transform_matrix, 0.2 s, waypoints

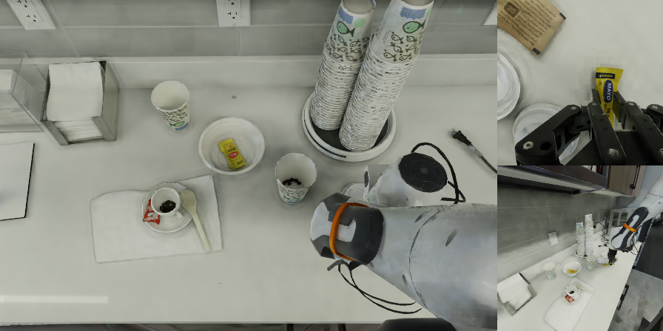R 493 -40 20, 1 0 -100, -80 60 0, 20. Camera 204 157 893, 44 7 -89, 14 -99 -1
matrix: -0.602 -0.798 0.007 0.493 -0.798 0.602 0.003 -0.040 -0.007 -0.004 -1.000 0.020; gripper: 0.020

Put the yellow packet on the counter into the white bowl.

matrix: -0.602 -0.799 0.001 0.492 -0.799 0.602 -0.001 -0.017 0.000 -0.001 -1.000 0.091; gripper: 0.000
